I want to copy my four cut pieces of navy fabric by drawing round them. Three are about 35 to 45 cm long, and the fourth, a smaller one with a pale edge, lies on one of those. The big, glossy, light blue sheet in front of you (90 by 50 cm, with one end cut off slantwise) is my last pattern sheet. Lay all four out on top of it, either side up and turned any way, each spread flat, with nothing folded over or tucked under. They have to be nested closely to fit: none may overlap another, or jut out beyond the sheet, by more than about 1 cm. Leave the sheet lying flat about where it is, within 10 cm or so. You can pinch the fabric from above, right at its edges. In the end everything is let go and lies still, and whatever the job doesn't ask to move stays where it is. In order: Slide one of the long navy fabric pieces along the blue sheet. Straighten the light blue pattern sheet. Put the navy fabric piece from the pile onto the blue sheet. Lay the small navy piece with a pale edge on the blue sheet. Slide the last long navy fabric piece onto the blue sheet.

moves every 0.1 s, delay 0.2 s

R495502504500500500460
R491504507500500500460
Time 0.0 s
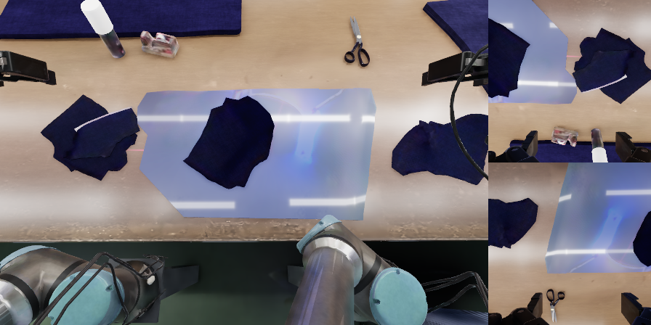C569 R591586322501588547400500501088 L405585322501587550400502498087

R477512518499498500460
R465519528499497499490
R448530541497493498460
R435539550495490497472
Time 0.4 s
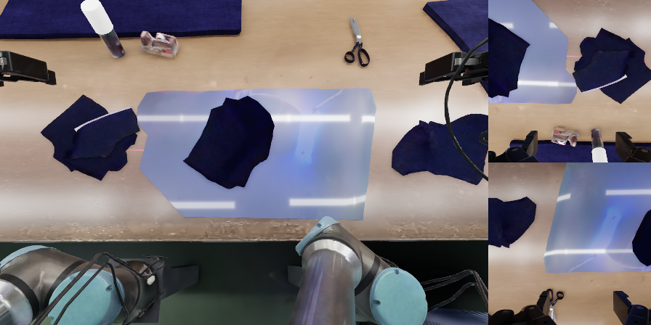C569 R588588325500588547400500500058 L405585322501587550400502498087

R426548557493485496482
R420555560491482496482
R418561561490478495494
R417564561488476494500
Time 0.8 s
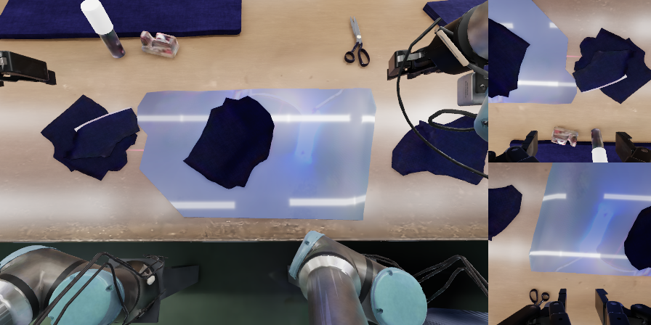C569 R573597337498590543400503491031 L405585322501587550400502498087

R418567560488473493500
R419570559487472493500
R421573558486470492500
R423576557486469492500
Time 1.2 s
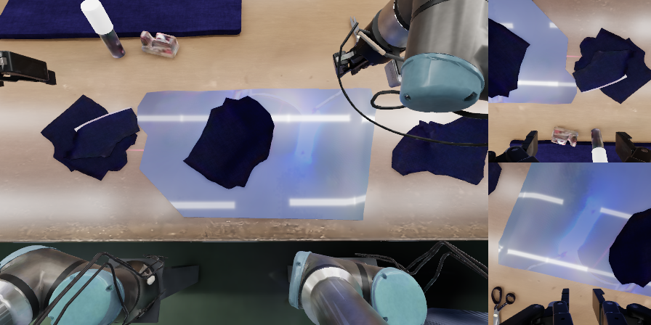C569 R554613352495594533405505470030 L405585322501587550400502498087

R425579556486469492500
R427582554486468492500
R430585552486469492500
R432588550486470493500
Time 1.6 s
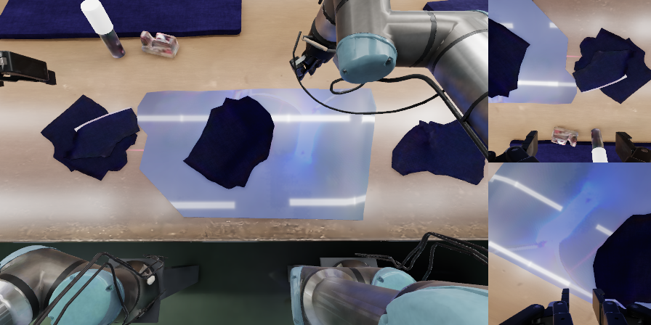C569 R536631366494598520416506446030 L405585322501587550400502498087

R436592547487472493500
R439595544487474494500
R448594538490479495500
R455592532492483496500
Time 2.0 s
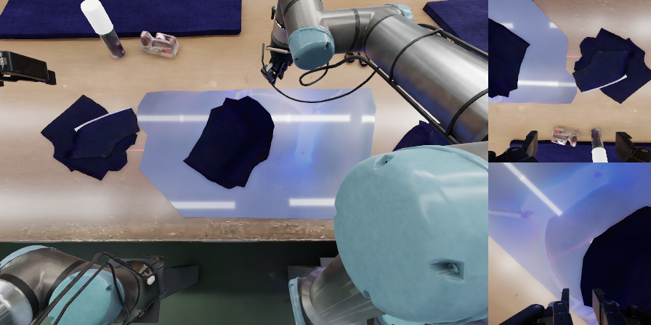C569 R522649377497600509430504429030 L405585322501587550400502498087

R467582524495489497500
R476572518497493498500
R484555511498496499500
R490542507
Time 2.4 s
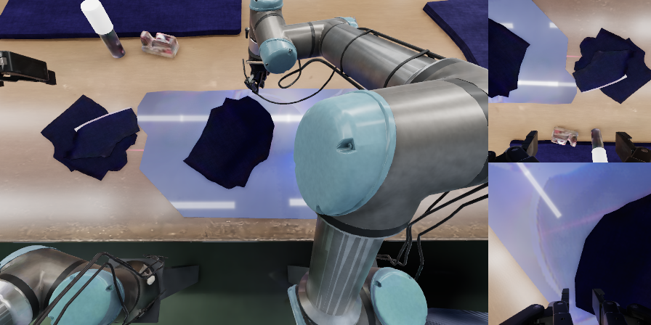C569 R510673386500600501442500419030 L405585322501587550400502498087

R494527504
R497516502
R498508501
R499504500
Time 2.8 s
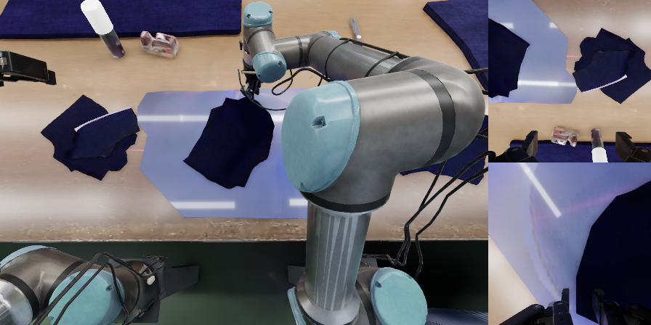C569 R508682387500600499443500418030 L405585322501587550400502498087

R499502500
R499502500
hold
hold
hold
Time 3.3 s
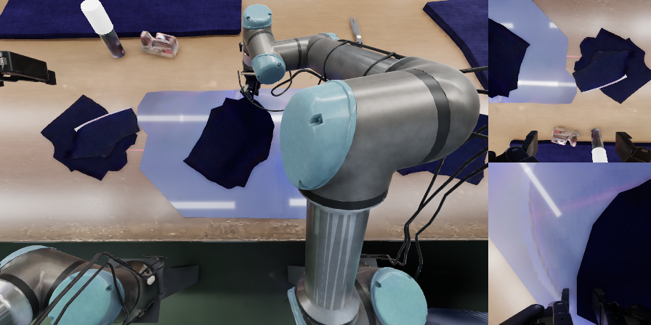C569 R508683388500600500443500418030 L405585322501587550400502498087

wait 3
R500500500
R500501500
R501502499
R501503499
R501504499
R501504500
R501504500
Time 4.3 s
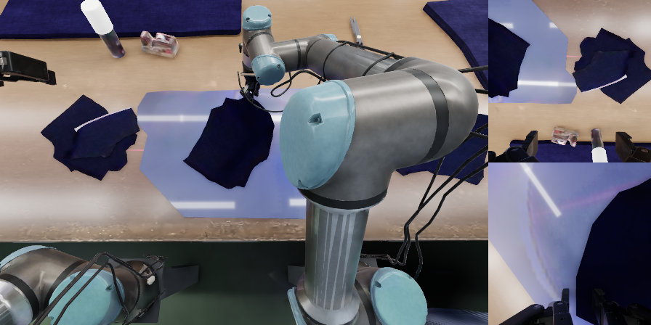C569 R508684387500600499443500418030 L405585322501587550400502498087

R501504500
R501504500
R501504500
R501504500
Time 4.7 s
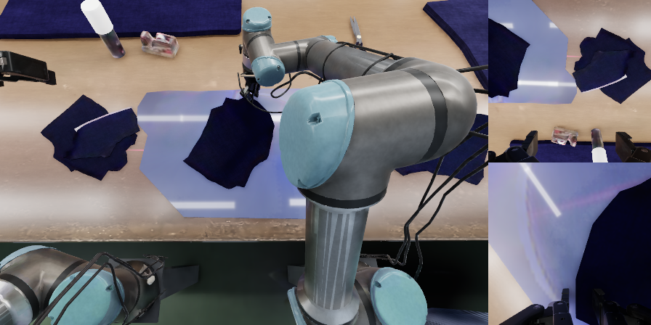C569 R508685387500600499443500418030 L405585322501587550400502498087

R501504500
R501504501
R501504501
R501503501
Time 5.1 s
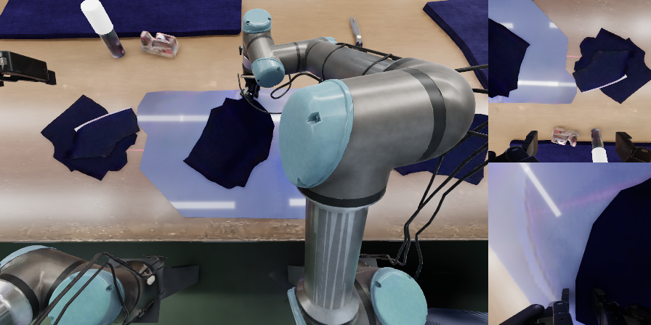C569 R508686387500600499444500417030 L405585322501587550400502498087

R501503501
R501504500
R500500500
hold
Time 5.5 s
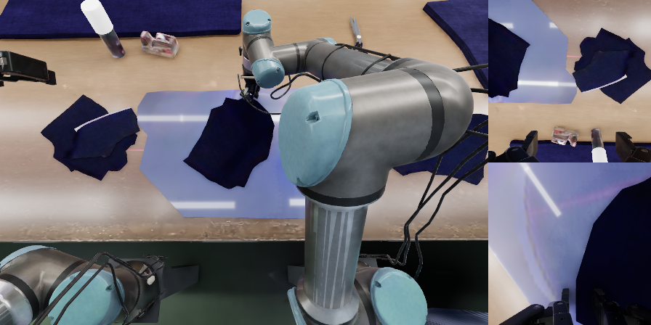C569 R508687387500600500444500417030 L405585322501587550400502498087

hold
R500498500
R500497500
R500496500
R500496500
R500496500500500500470
R500496500500500500470
R500496500500500500470
R500496501
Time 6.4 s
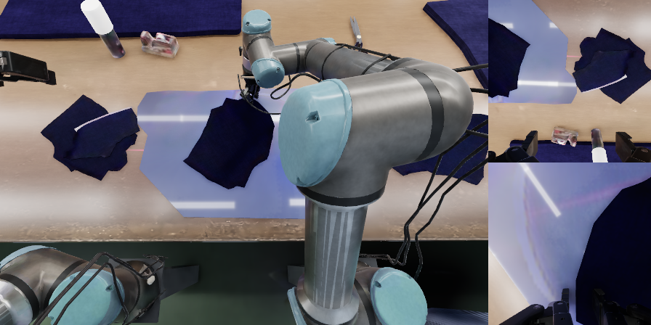C569 R508687387500600499444499417030 L405585322501587550400502498087

R500497501500500500484
R500497501501500500490
R500498501501500500490
R500499501501500500490
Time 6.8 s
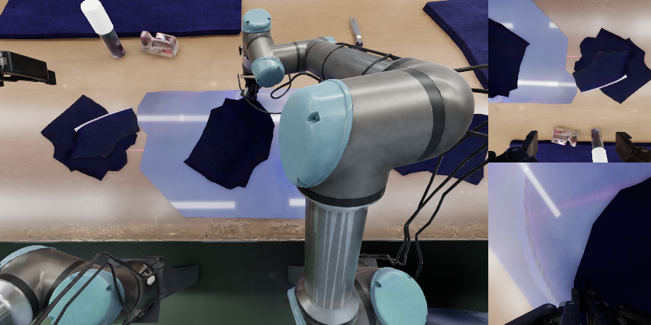C569 R508686387500600499444499417010 L405585322501587550400502498087

hold
hold
hold
hold
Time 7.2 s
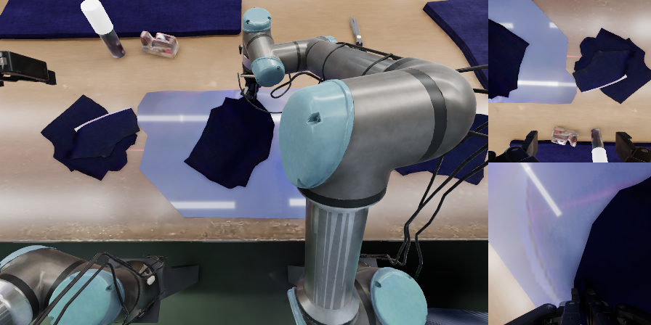C569 R508685387500600500444500417010 L405585322501587550400502498087

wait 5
R503497500499502500491
R507494501499503500491
R518491502499509500491
R528488505500513500491
R543487505500521500491
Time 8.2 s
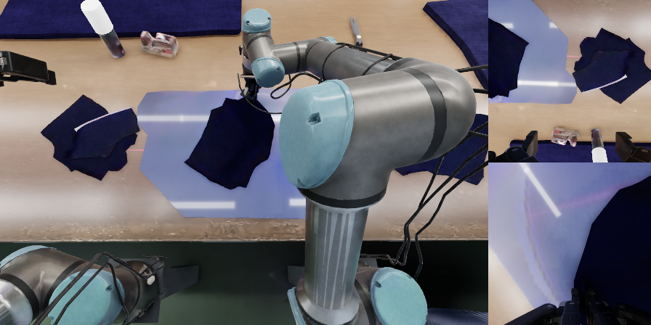C569 R509685387500600499442499418010 L405585322501587550400502498087

R554489504500527500491
R562492501500532500491
R567494498500535500491
R569496493501536500491
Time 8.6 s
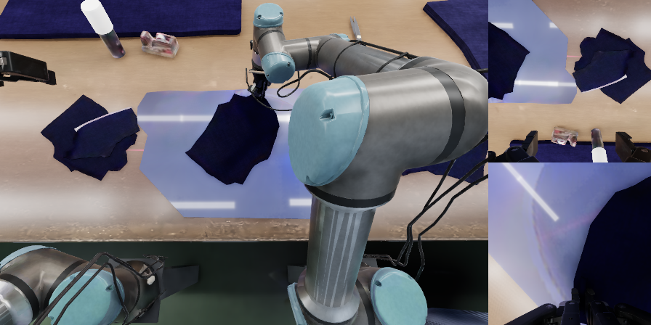C569 R519682388500600499429499430010 L405585322501587550400502498087

R570498489501537500491
R569500484501538500491
R568502480500538500491
R566505474500538500491
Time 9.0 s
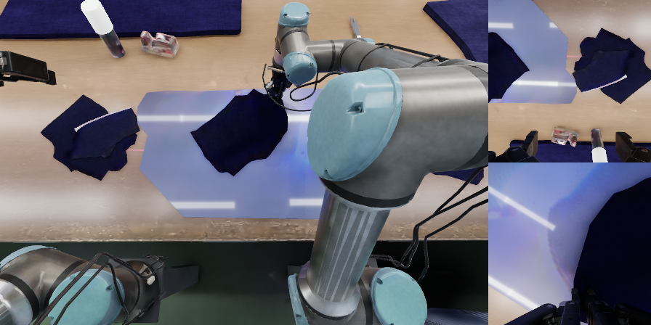C569 R535682386500600499411500455010 L405585322501587550400502498087

R564507470500538500491
R559508467500536500491
R555508465500534500491
R547507467500530500491
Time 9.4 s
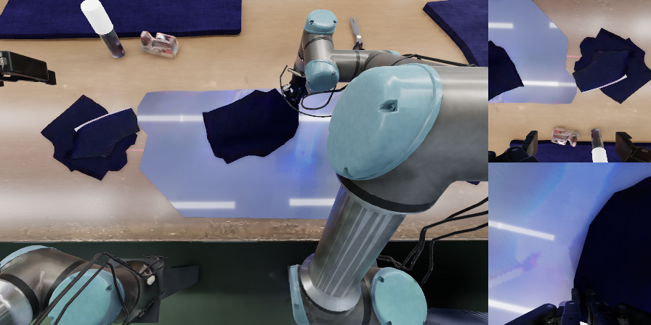C569 R551683379500600499401500485010 L405585322501587550400502498087

R540505469500526500491
R530503476501520500491
R522501481501515500491
R514500488501509500491
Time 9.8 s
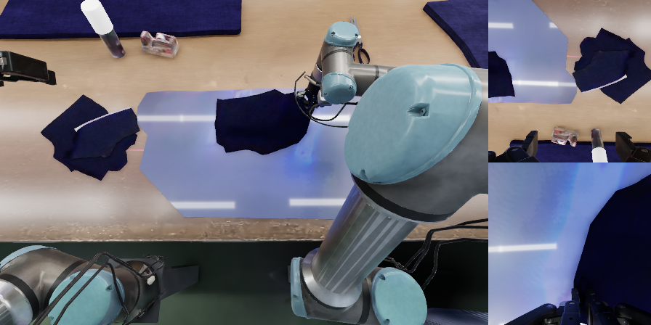C569 R562685371500600499400500509010 L405585322501587550400502498087

R509500493500505500491
R505500497
R503500499
R502499499
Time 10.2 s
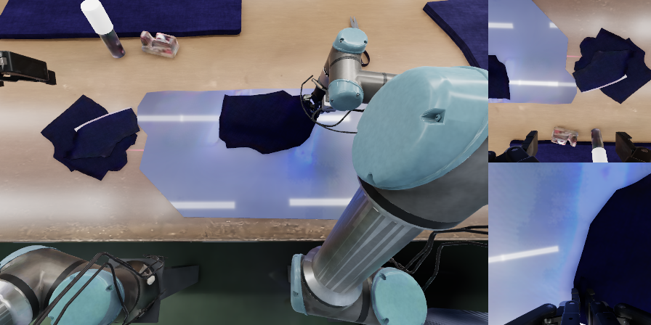C569 R565685369500600499401500516010 L405585322501587550400502498087

hold
hold
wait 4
R500500501500500500521
R500500501500500500521
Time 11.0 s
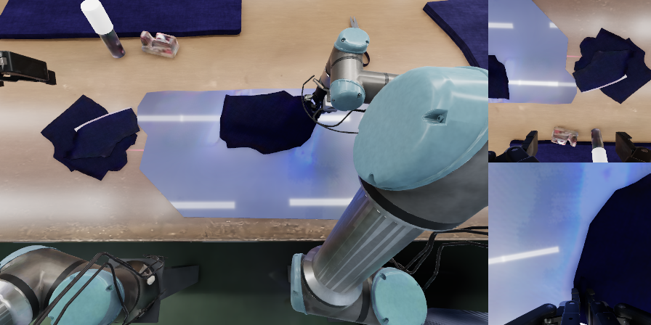C569 R565685368500600499401500517010 L405585322501587550400502498087

R500500501500500500521
R500499501500500500521
R500494500501500500511
R501488500
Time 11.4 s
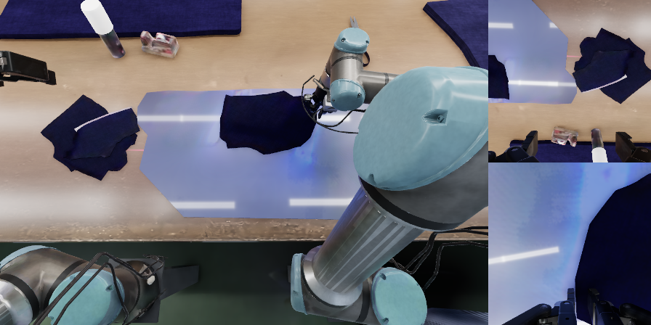C569 R565685368500600499401500517031 L405585322501587550400502498087

R506472496
R512459492500501500500
R528447481500502500500
R543439471
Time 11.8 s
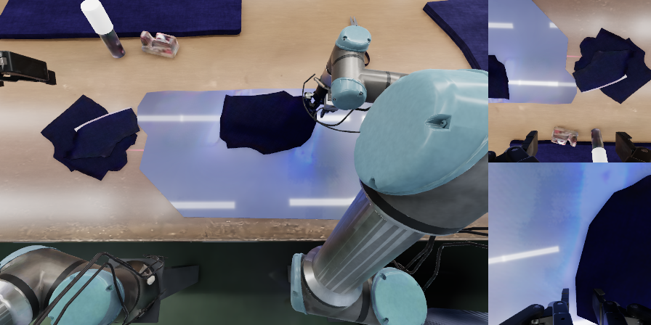C569 R566681368500600500401500517030 L405585322501587550400502498087

R561443459500504500500
R573451449500504500500
R582464442500505500500
R588475438500505500500
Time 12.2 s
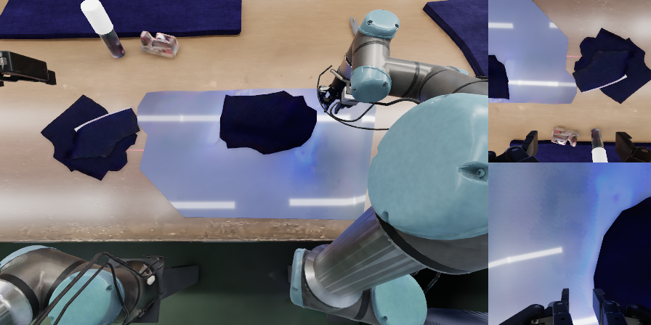C569 R578667361500600500402500519030 L405585322501587550400502498087

R591490436500505500500
R592500435500505500500
R590515436500505500500
R588526438500504500500
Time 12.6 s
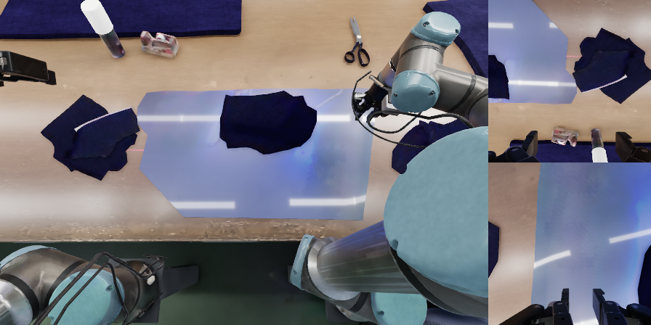C569 R599661346500600500403500524030 L405585322501587550400502498087

R576539445500504500500
R566548453
R548551465
R534552474
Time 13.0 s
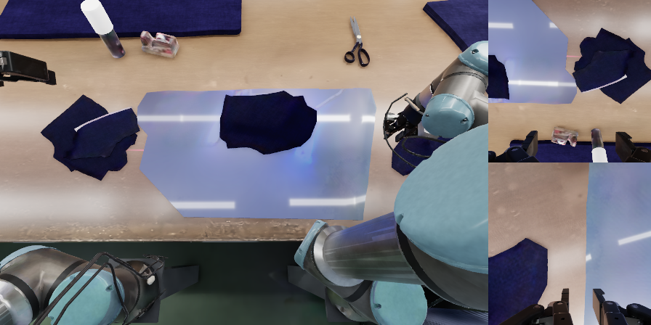C569 R619668332500600500404500527030 L405585322501587550400502498087

R521543483
R512535490
R506523494
R502515497
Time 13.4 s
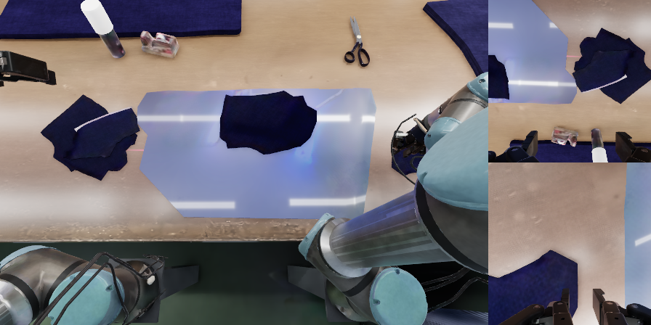C569 R627679326500600500404500528030 L405585322501587550400502498087

R501508498
R500505499
R500503499
R500502499
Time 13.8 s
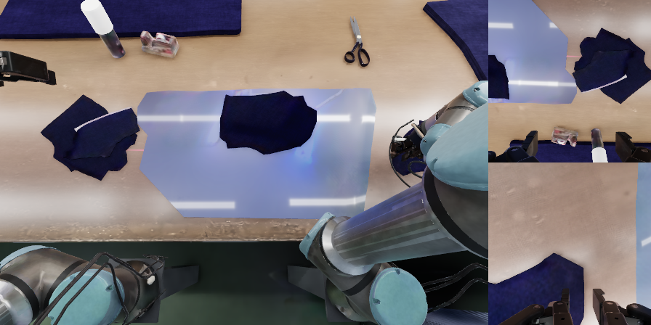C569 R628682326500600500404500528030 L405585322501587550400502498087

hold
hold
hold
hold
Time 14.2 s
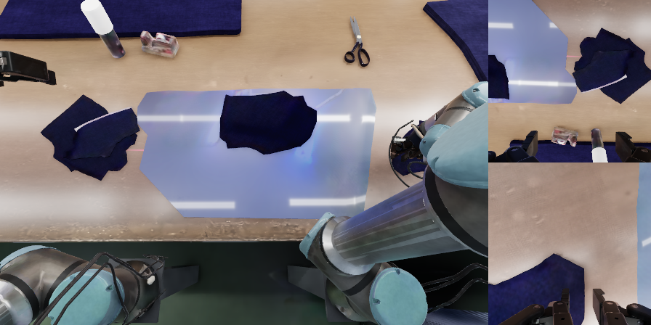C569 R628683325500600500404500528030 L405585322501587550400502498087

hold
R500501500
R499502500
R499503500
R499503500
R499504500
R499504500
R499504500
R500504500
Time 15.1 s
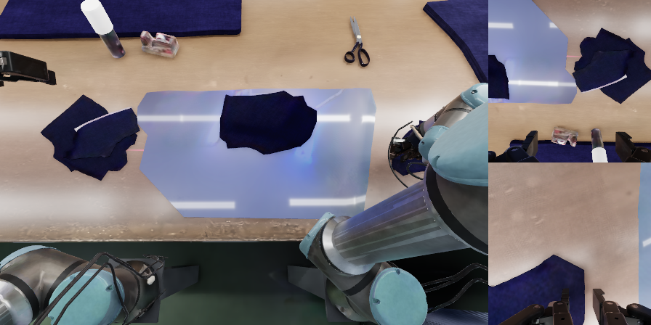C569 R628684325500600500404500528030 L405585322501587550400502498087

R500503501
R500503501
R500503501
R499503500
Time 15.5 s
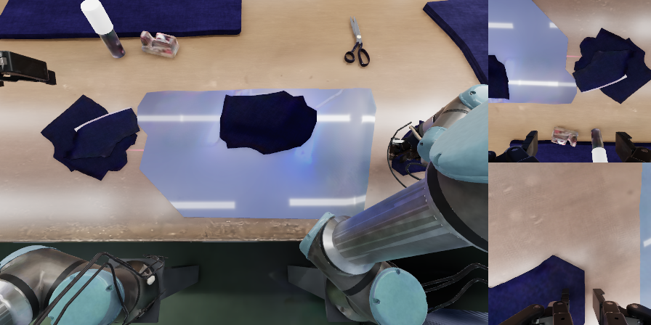C569 R628685325500600500404500528030 L405585322501587550400502498087

R499503500
R499503500
R499504500
R500504500
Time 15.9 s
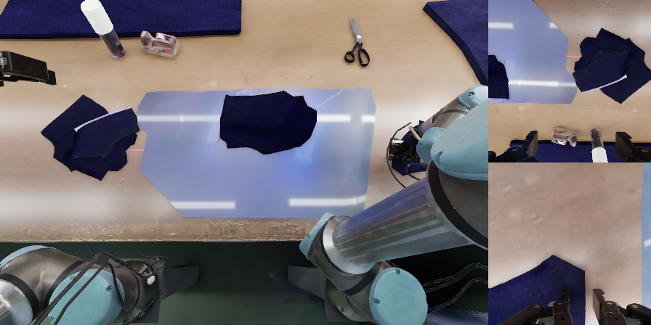C569 R628685325500600500404500528030 L405585322501587550400502498087

R500504501
R500504501
R500504501
R500504500
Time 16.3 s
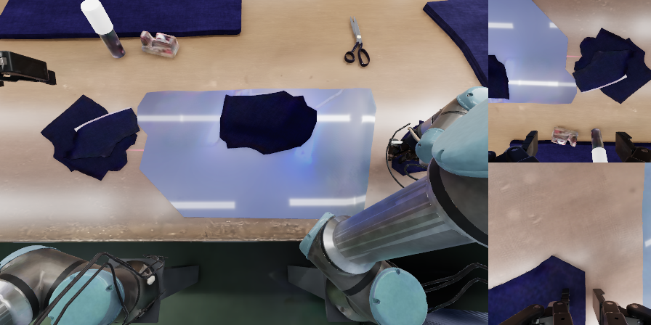C569 R628686325500600500404500528030 L405585322501587550400502498087

R499503500
R500500500
hold
hold
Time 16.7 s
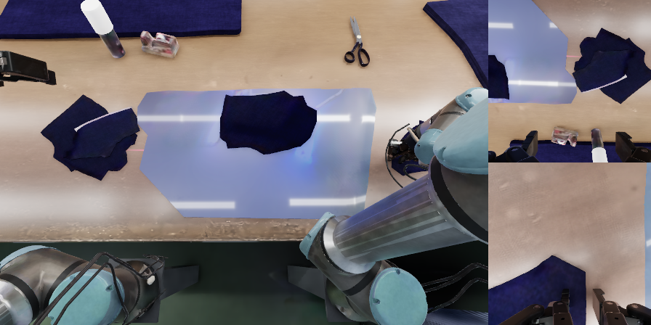C569 R628687325500600500404500528030 L405585322501587550400502498087

R500498500
R500497500
R500496500
R500496500
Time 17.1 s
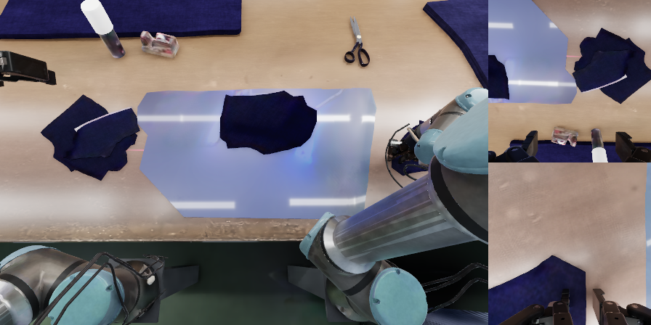C569 R628687325500600500404500528030 L405585322501587550400502498087

R500496501500500500470
R501495501500500500470
R501496501500500500470
R501496501
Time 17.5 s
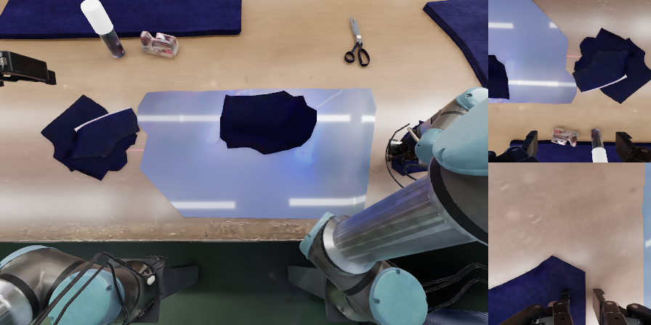C569 R628687325499600499404500528030 L405585322501587550400502498087

R501497501501500499484
R501497501501500499485
R501498501501500499485
hold
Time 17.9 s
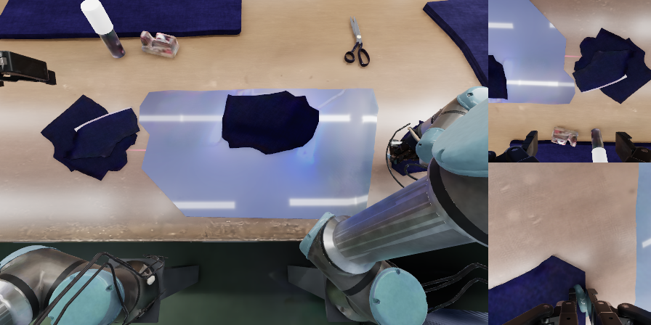C569 R628686325499600499404500528015 L405585322501587550400502498087

hold
hold
hold
hold
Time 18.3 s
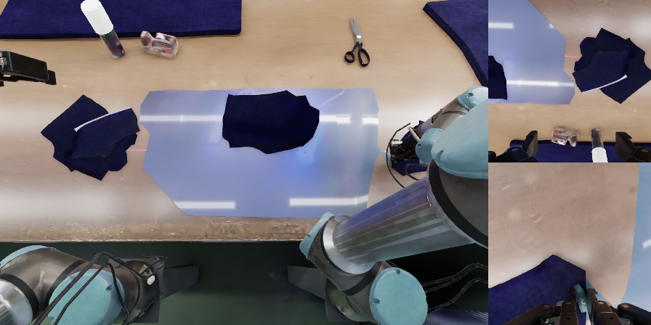C569 R628686325500600500404500528015 L405585322501587550400502498087

hold
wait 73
R500499500500500500516
R500499500500500500516
R500499500500500500516
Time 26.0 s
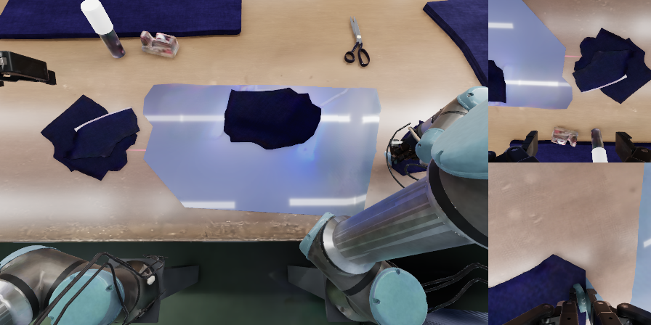C569 R628686325500600500404500528014 L405585322501587550400502498087

R500498500500500500516
R501493500500502500509
R501489500500503500500
R504483497500511500500
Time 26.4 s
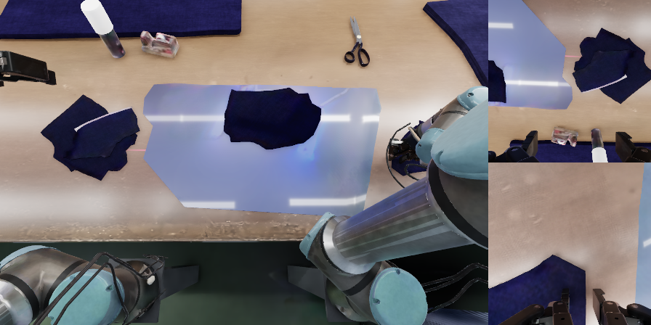C569 R628685325500600500404500528030 L405585322501587550400502498087

R507480495500518500500
R511480491500529500500
R514481489500537500500
R516484486500544500500
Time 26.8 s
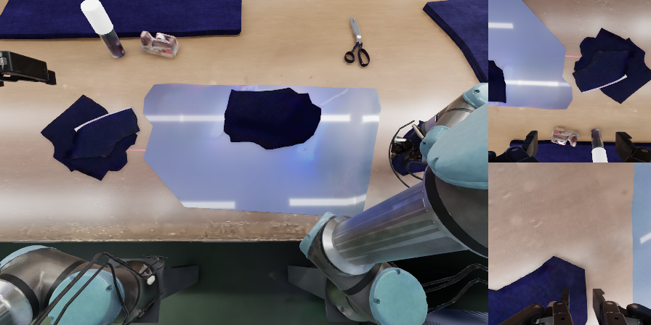C569 R629682325500600500407500535030 L405585322501587550400502498087

R518487485500548500500
R519492484500549500500
R520495483500550500500
R519499484500547500500
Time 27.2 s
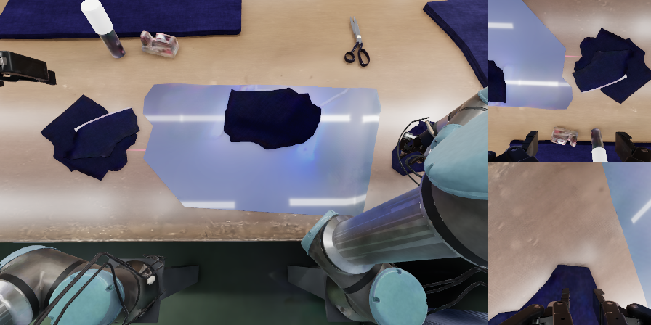C569 R633678321500600500427500569030 L405585322501587550400502498087

R518502484500544500500
R516507485500537500500
R515511486500531500500
R512513490500522500500
